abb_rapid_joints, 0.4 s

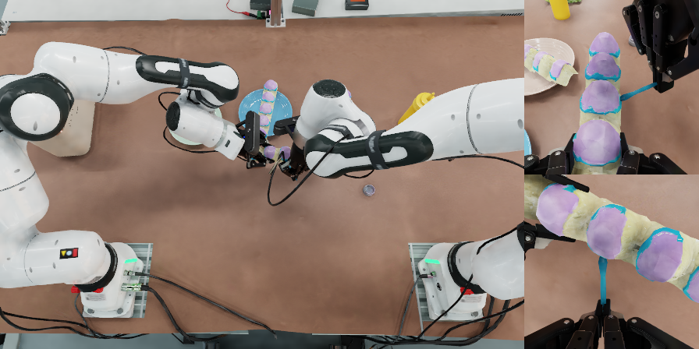R joints 21 15 35 -128 12 138 23, 258 -47 131, -24 15 -96, 35 -91 -23, 4. L joints 7 44 -49 -112 152 195 -90, 339 26 113, 0 -70 -71, -100 1 -1, 46. Camera -42 33 1046, 32 2 -95, 0 -100 -2
T_ROB_R: MoveAbsJ [21.1,14.7,35.3,-127.6,12.0,138.3,23.5], vmax, fine, tool0;
T_ROB_R: g_MoveTo 4.3;
T_ROB_L: MoveAbsJ [6.9,44.4,-48.7,-112.4,151.7,194.7,-90.0], vmax, fine, tool0;
T_ROB_L: g_MoveTo 46.3;

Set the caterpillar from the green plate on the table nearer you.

T_ROB_R: MoveAbsJ [21.2,11.7,36.2,-129.1,8.4,135.7,13.3], vmax, fine, tool0;
T_ROB_R: g_MoveTo 0.2;
T_ROB_L: MoveAbsJ [6.8,44.4,-48.8,-112.6,151.7,194.6,-90.1], vmax, fine, tool0;
T_ROB_L: g_MoveTo 46.2;
